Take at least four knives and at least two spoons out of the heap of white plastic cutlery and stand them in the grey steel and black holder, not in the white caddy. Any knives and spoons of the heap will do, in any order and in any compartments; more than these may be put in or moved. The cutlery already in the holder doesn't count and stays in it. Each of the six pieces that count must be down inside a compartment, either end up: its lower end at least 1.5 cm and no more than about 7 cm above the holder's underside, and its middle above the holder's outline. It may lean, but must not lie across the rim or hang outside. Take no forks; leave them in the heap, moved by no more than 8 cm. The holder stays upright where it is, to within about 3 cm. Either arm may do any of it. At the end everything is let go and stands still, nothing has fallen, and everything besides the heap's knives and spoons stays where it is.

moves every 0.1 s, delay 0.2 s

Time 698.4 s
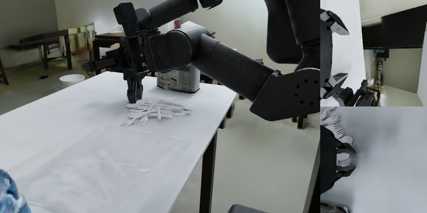C522 R481600512500600501536499593043e546502526 L458550454422530555558499582107e574544382

R511501495
R510501494
R507501495499500500481
R503501498499500500481
R501501500500500500486
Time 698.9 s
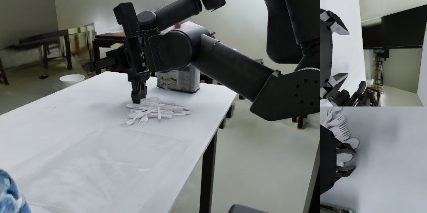C522 R485600508500600500536500593041e550504533 L458550454422530555558499582107e574544382

R502502502500500500495
R502502503
R502502502
R502502502
R498496504501500500507
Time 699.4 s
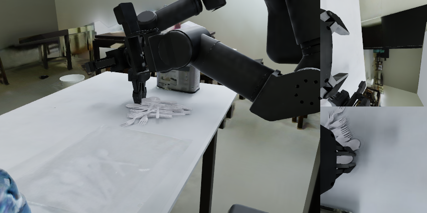C522 R485600508500600499536501593027e551504534 L458550454422530555558499582107e574544382

R495491506
R498479503
R503470498
R514465491
R524463487e526503534
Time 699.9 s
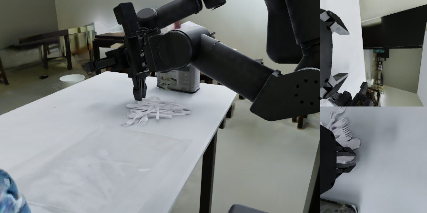C522 R486595510501600501536498593024e552503536 L458550454422530555558499582107e574544382

R500500500500500500500
R500500500
R505494501
R503491496499499501514
R499497498
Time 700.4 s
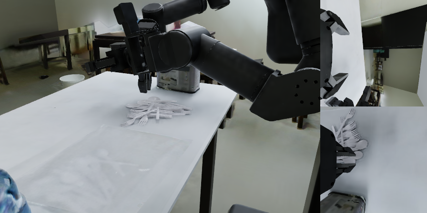C522 R491588509501600503537497593024e557504544 L458550454422530555558499582107e574544382

R498498499500500501496
R498498499500500501488
R499498498500500500490
R499498499
R499499499
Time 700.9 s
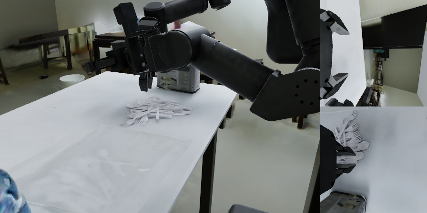C522 R491587509501600503536497593025e558504545 L458550454422530555558499582107e574544382

hold
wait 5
R511497493500500502520
R520496488500499503520
R524498486499498502514
R515499492
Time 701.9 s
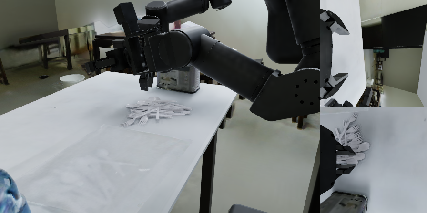C522 R493586507499600503537497593035e559504547 L458550454422530555558499582107e574544382

R512499494499500501500
R512499495500500502500e507496510
R513500494e505494509
R510499496
R508499497500500501500
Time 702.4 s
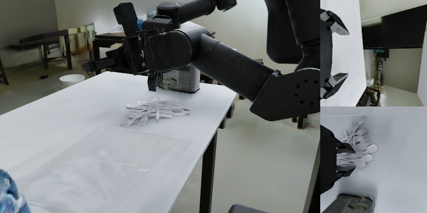C522 R500585502495600502536499593043e565506552 L458550454422530555558499582107e574544382

R508500497
R509501497
R508500497500500501500e502494505
R507500498e500492506
R505500500
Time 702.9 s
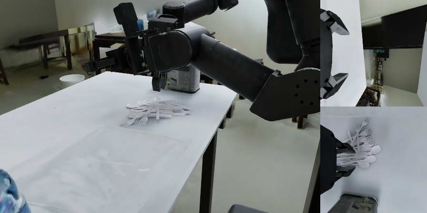C522 R504584500494600502536500593043e567505553 L458550454422530555558499582107e574544382

R502501501
hold
hold
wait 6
R495504503499495496470
R490509506498491493470
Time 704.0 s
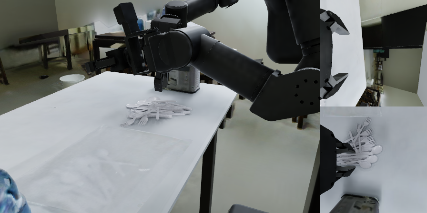C522 R505584500493600502536500593043e566503554 L458550454422530555558499582107e574544382

R486510508499491494478
R489509507499492495494
R492507505499494496500
R495507503500498498500
R498507500
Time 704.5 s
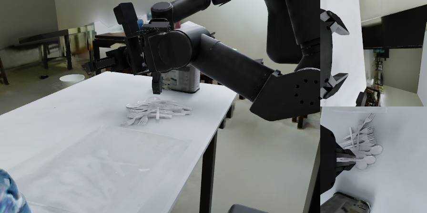C522 R501588502503600499522501598014e559501549 L458550454422530555558499582107e574544382

R500508499
R500508499500499499500
R500509499
R500508498
R501504498
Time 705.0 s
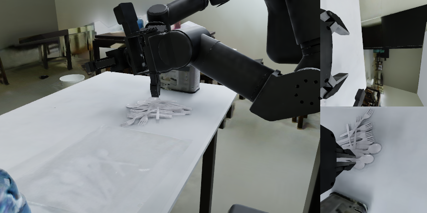C522 R500592503505600499521500598014e557501546 L458550454422530555558499582107e574544382

R500501498
hold
hold
hold
hold
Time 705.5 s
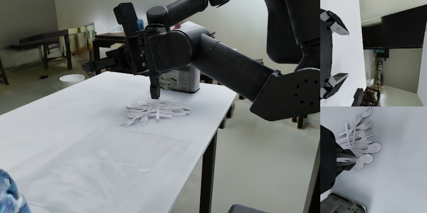C522 R500593503505600499521500598014e557502545 L458550454422530555558499582107e574544382

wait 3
R500505500
R500509499
R501509500
R501507500
R501505501
R501503500
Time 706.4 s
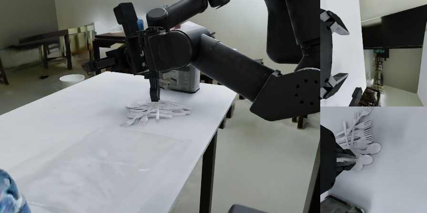C522 R500596503505600499521500598014e556503544 L458550454422530555558499582107e574544382

R501503501
R501504502
R501503502500499500486
R501502502500500500486
R501502501500500499492
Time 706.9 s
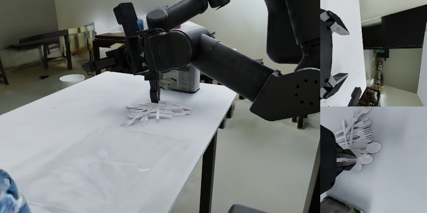C522 R500597503505600499520500598011e556503544 L458550454422530555558499582107e574544382

R502502501500500499493
R502502501501500500493
R492500504
R483498507
R482493508
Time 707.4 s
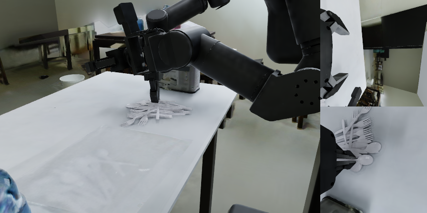C522 R500597503505600499520500598007e556503543 L458550454422530555558499582107e574544382

R487487507
R496478503
R502472501
R511473500e515499521
R517475499e519500523
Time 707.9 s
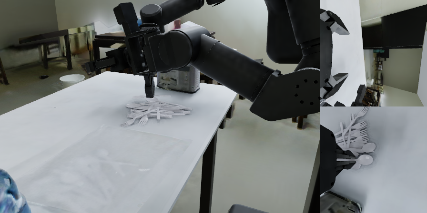C522 R496591505506600500520499598007e554500542 L458550454422530555558499582107e574544382

R512486497
R503494499
R499498500
R499498501
R499498500
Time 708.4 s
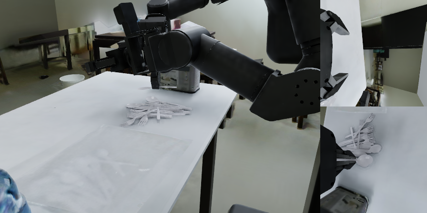C522 R501584505505600499520500598007e560499550 L458550454422530555558499582107e574544382

R498498500
R499499500
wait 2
R505489507501500508493
R511479515503501516493
R517475517503501519493
R519475514503500519493
R519474513503500518493
R518474513503500518493
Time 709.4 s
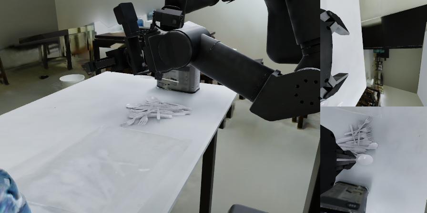C522 R504576512482598505522499598007e573498562 L458550454422530555558499582107e574544382

R518475514503500519493
R519476514503500519493
R520476514503500518493
R520476514503501518493
R520478515503501518493
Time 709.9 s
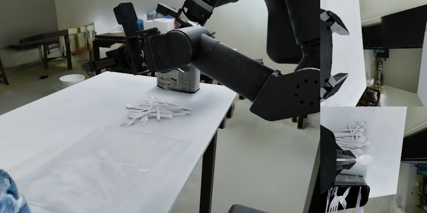C522 R511562520449585512523500597007e597494573 L458550454422530555558499582107e574544382

R522481515503500517493
R523483517504501517493
R523485518504501517493
R525489517503501517493
R526491519503501517493
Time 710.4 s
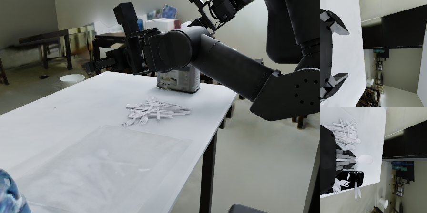C522 R518549530423561519524501597007e621488575 L458550454422530555558499582107e574544382

R527495520503501516493
R527497523503501516493
R526498523503501516493
R525499523504501515493
R521511517503501511493
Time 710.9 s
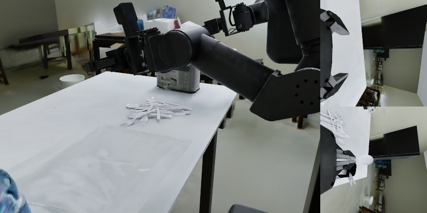C522 R529541540407528522524503597007e636483573 L458550454422530555558499582107e574544382

R517523512502501508493
R511533503501500503493
R507536499
R504531497
R503518498e499515495
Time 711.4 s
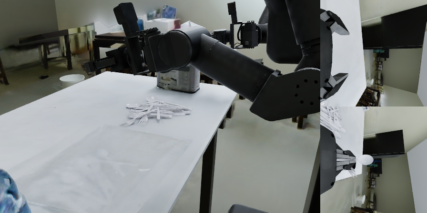C522 R537548547404512524525503597007e634489572 L458550454422530555558499582107e574544382

R502515498e502513495
R503516498
R503516497
R502512499
R501510499
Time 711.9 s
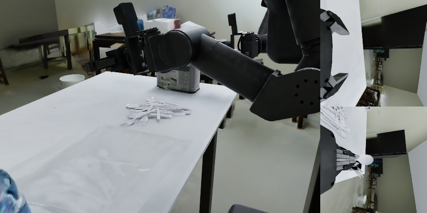C522 R538557546404512524525503597007e633496570 L458550454422530555558499582107e574544382

R501510498
R502509498
R502509498
R502509499
R502506498
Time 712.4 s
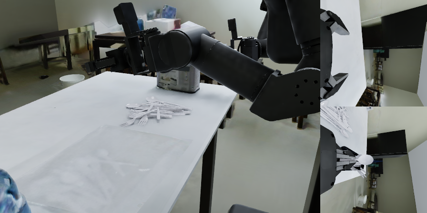C522 R538562546404512524525503597007e631500569 L458550454422530555558499582107e574544382

R501503498500500500535
R501502499499500500535
R501502499499500500528
R501502499500500500510
R501501498
